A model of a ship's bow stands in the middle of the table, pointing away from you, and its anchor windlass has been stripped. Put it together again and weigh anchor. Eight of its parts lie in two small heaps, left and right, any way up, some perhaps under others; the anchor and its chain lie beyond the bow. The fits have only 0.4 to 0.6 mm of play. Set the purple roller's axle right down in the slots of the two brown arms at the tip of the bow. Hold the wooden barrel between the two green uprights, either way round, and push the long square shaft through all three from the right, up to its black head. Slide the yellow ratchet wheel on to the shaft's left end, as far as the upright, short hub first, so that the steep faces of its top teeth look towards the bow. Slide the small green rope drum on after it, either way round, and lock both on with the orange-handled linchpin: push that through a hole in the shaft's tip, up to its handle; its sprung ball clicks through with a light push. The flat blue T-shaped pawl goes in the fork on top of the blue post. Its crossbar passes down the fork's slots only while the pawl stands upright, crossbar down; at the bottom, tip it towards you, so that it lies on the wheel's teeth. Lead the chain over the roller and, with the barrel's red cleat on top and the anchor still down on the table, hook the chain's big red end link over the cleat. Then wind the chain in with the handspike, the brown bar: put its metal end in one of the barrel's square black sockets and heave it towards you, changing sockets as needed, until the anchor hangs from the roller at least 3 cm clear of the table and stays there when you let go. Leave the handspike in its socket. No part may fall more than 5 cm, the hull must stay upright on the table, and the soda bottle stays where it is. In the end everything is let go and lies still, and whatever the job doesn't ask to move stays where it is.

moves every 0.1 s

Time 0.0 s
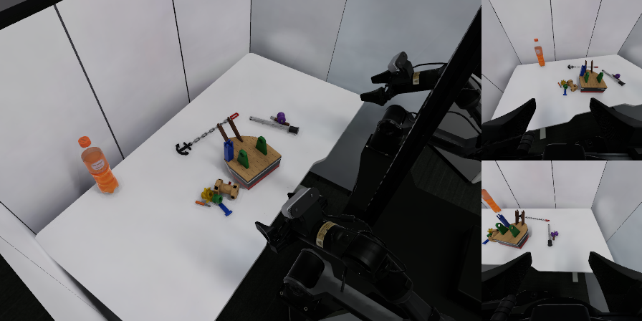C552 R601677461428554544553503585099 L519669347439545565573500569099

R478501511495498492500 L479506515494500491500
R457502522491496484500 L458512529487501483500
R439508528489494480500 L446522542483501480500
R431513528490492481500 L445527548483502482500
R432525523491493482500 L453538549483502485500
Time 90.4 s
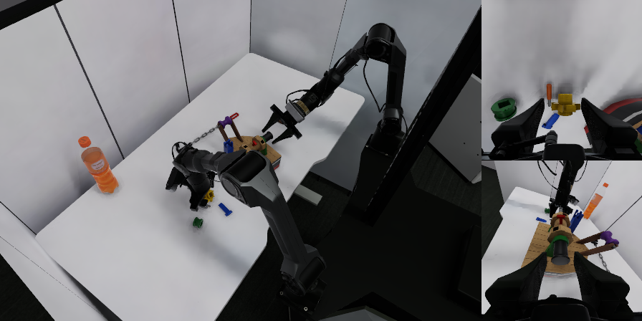C552 R522712441424542451437467570046 L473735398514598513524484596067

L503502505
L503500504
L502500503
L502500503
L502500503
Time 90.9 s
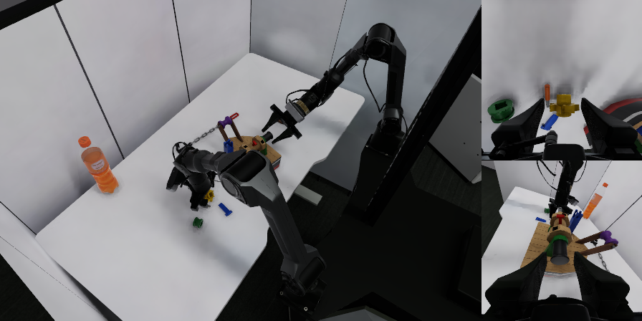C552 R522712442423542451437467570046 L473735399514598513525484595067

L502500502
hold
hold
hold
hold
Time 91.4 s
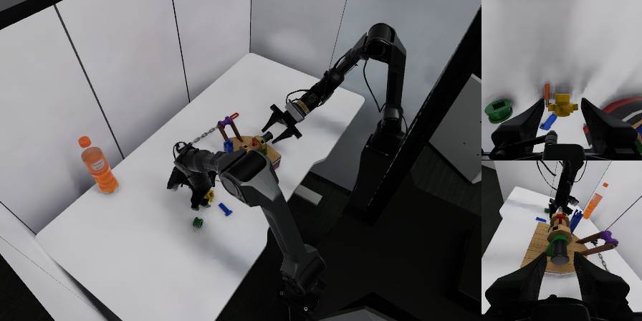C552 R522712442424542451437467570046 L474735399514598514525483595067

R500500499499500499470 L500500500500500500471
R500500500499500499470 L500499500500500500471
R500500500500500500482 L500499500500500500483
R500500500500500500487 L500500500500500500487
R500500500500500500487 L499500500500500500487
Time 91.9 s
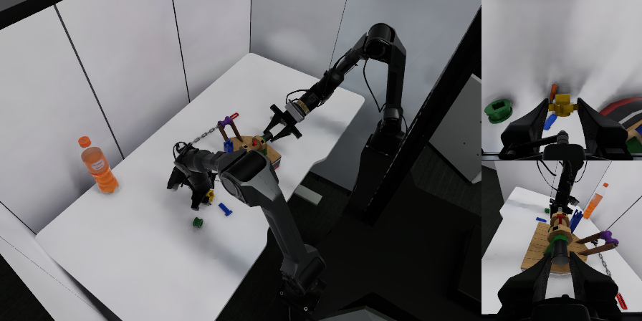C552 R522712442424542451437467570030 L474735399514598514525483595051

R500500500500500500487 L500500500500500500487
hold
hold
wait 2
L498482496503502500490
L496464492505503500490
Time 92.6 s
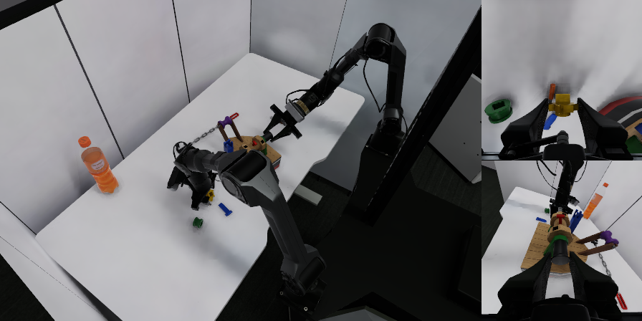C552 R522712442424542451437467570030 L474733399514598515527482595051

L487463479514508503490
L478471467522511507490
L472482455524512514490
L467487451524510520490
L467488445518507527490
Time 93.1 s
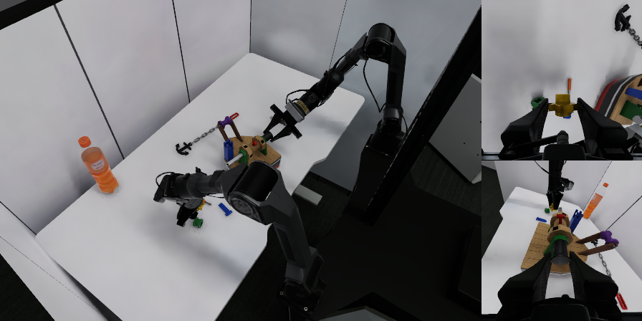C552 R522712442424542451437467570030 L466725383506592540542462582051

L468488439513505531490
L473492432504503532490
L478495428498501532490
L486511444496499524490
L491526461496499516490
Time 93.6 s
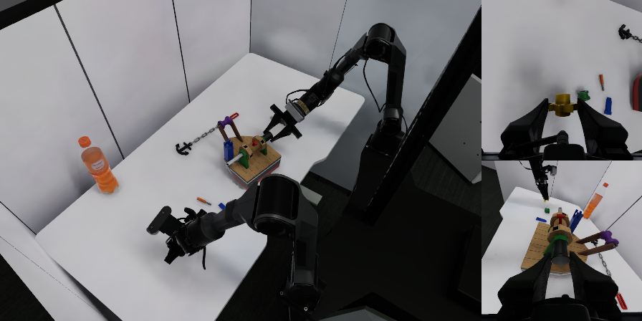C552 R522712442424542451437467570030 L458726358473586544557477579051

L495528482498500509490
L498526494499501504490
L498516499
L498508499
L499503499
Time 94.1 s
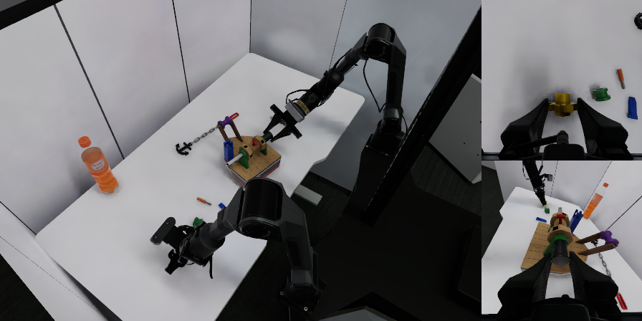C552 R522712442424542451437467570030 L457734355469585543559481579051

hold
hold
hold
L500500500501499499518
L500500500501499499518
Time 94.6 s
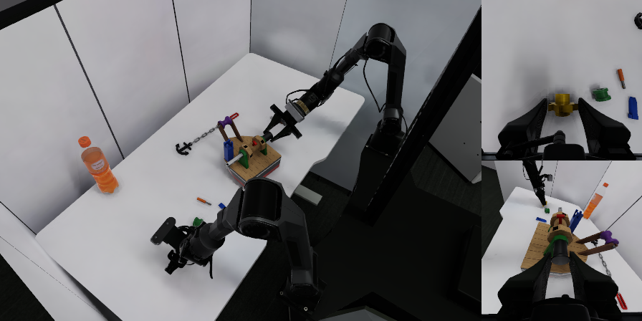C552 R522712442424542451437467570030 L457734355469585543559482579061

L500500500501499499512
hold
hold
hold
hold
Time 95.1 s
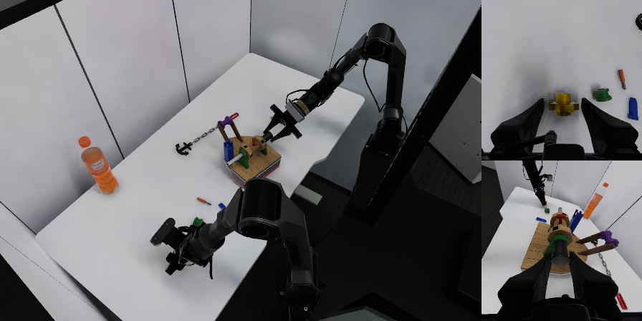C552 R522712442424542451437467570030 L457734355469585543558481579068

hold
L504487494503495497500
L508473487505489494500
L505474490510478487500
L502483496513469481500
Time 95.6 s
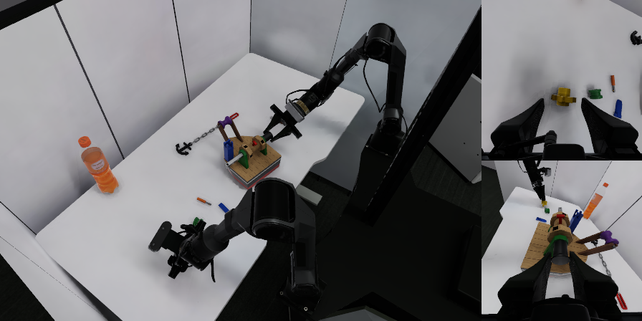C552 R522712442424542451437467570030 L459728352470585544542470585068

L499491501515463477500
L495492502516461477500
L494492502515461477500
L494493502515461476500
L495495501514461475500
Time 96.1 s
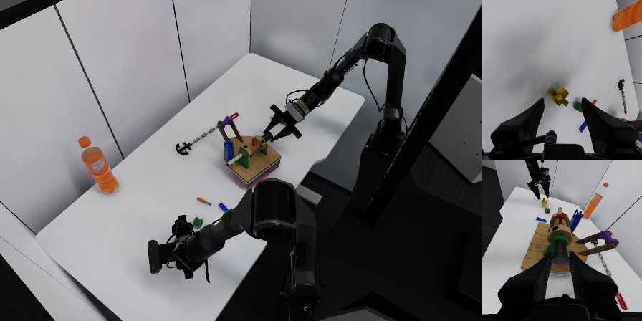C552 R522712442424542451437467570030 L457726353474584547480447583068

L496496500514460474500
L497496499513460474500
L497496499512461474500
L497497499511461473500
L497497499510461473500
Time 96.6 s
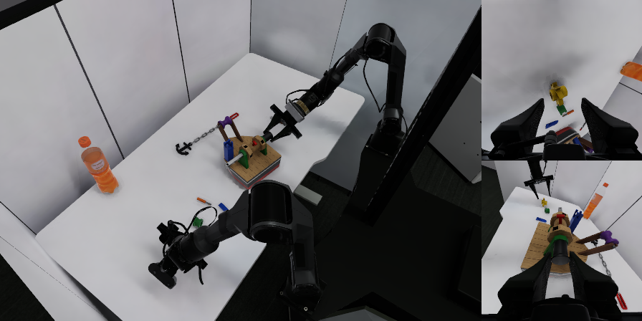C552 R522712442424542451437467570030 L456725353480585549423455545068

L497497498510460473500
L497497497509460473500
L498497497508460473500
L498497497508460472500
L499498496507460472500
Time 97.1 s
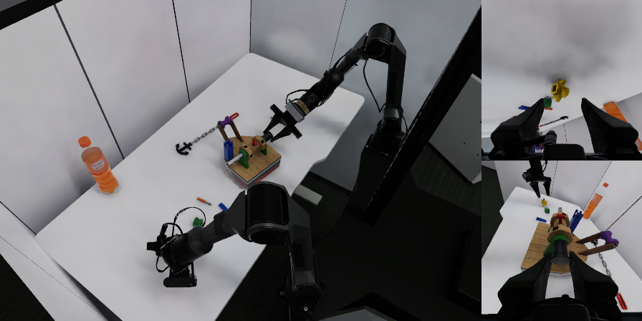C552 R522712442424542451437467570030 L455724351486586549401490489068

L499498496506460472500
L499498495505460472500
L499498495505460472500
L499498495504462474500
L500498495503464476500
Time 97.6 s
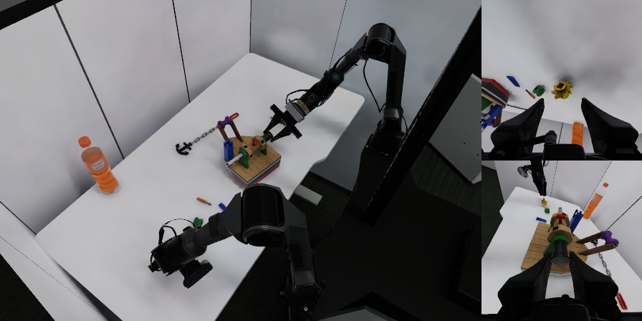C552 R522712442424542451437467570030 L456724348492587549425527440068

L500498496502473482500
L499499497501481487500
L499499499500490493500
L498499499500495497500
L498499500
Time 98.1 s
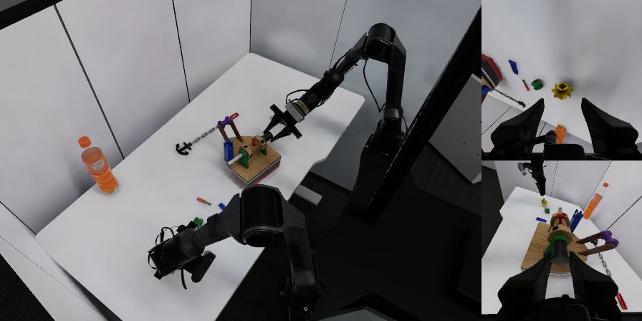C552 R522712442424542451437467570030 L456724347495587549445538426068

hold
hold
hold
hold
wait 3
L501513508500501500500
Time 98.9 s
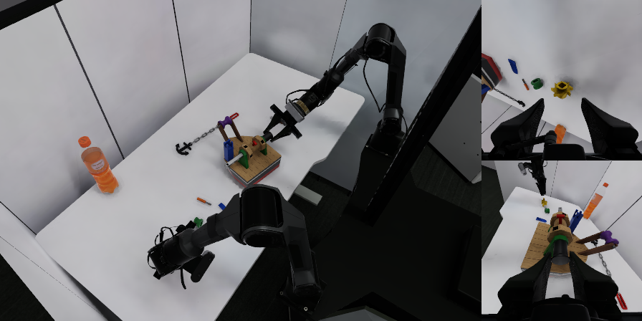C552 R522712442424542451437467570030 L456724347495587549445538426068

L501525515500502499500
L500528517
L499526516
L499518511
L499513508
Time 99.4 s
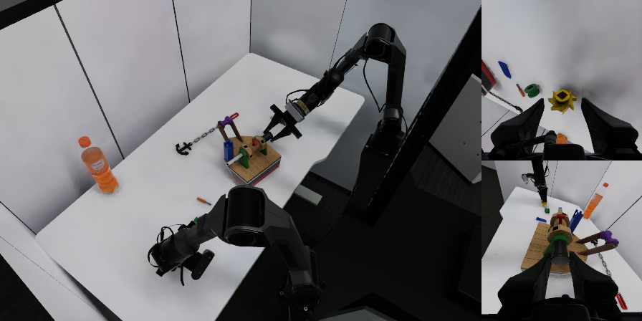C552 R522712442424542451437467570030 L456733352497587549444539427068

L500507505
L501504503
L501503502
L502503501
L502502501
L502502501
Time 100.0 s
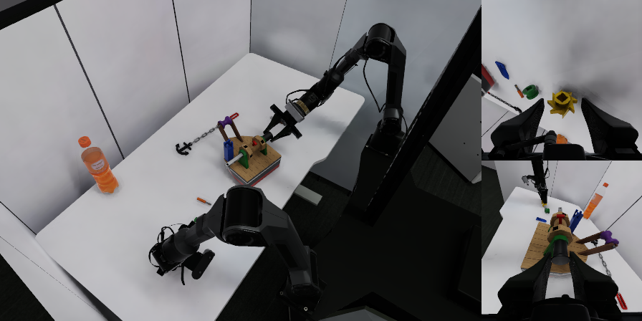C552 R522712442424542451437467570030 L456734353496587549444539427068

hold
hold
hold
hold
hold
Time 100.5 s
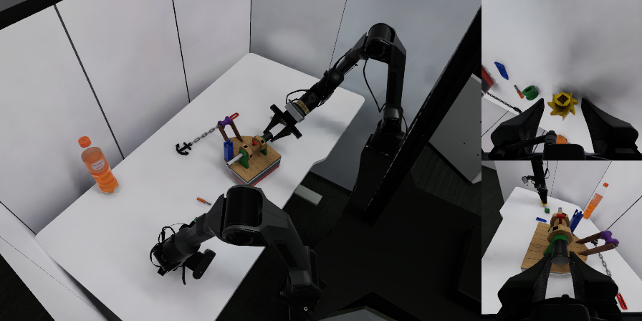C552 R522712442424542451437467570030 L456735353496587548444538426068

L500499500500501500471
L499499500500501500471
L500500500500500500483
L499500500500500500487
L499499500500500500487
L500500500500500500487
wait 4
R501500499493500493490 L503484502500506502490
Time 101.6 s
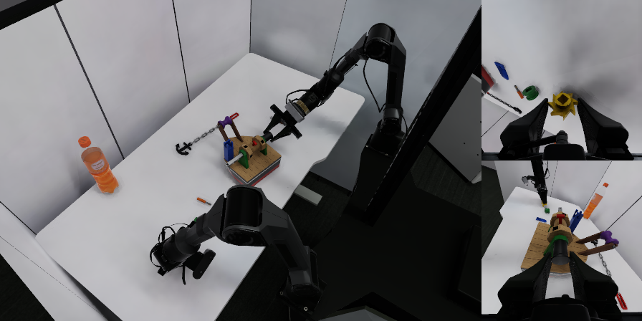C552 R522712442424542450436468570030 L456734353496587548444538427052

R501500499485500487490 L507468504499511504490
R501500499481500483490 L515469508495525508490
R501500499482500483490 L522478510491536510490
R501500499486499488490 L525491508489544511490
R501499499490500491490 L524496505488547511490
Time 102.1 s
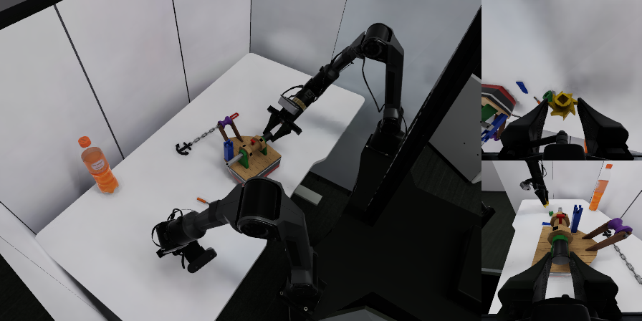C552 R523712441432544441433495574030 L462727357504591540416525452052

R500499500495500496490 L521498502488547512490
R500499500497500498490 L518498501487547512490
L516498499487547512490
L514498497488547511490
L510497496488547511490
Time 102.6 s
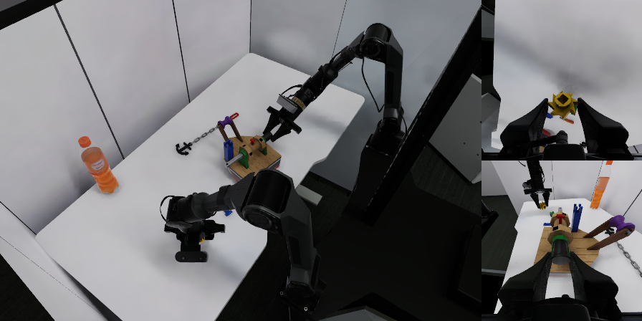C552 R523712441433544440433499574030 L470727358510598519401508511052

L508497496488547510490
L505496497488548511490
L501496497488548511490
L499495498488548511490
L497494498487547510490
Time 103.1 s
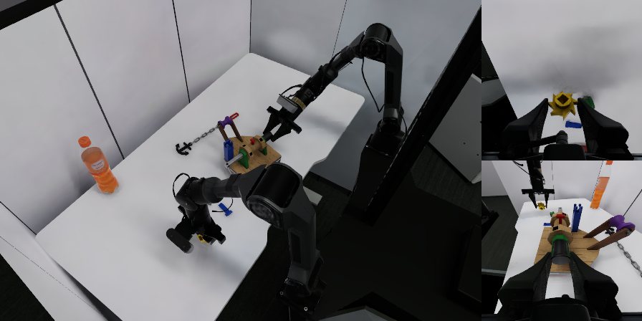C552 R523712441433544440433500574030 L472727359503600499428503569052

L495493500487547510490
L494493501487547510490
L493492504487547510490
L492491506487548510490
L491490509486548510490
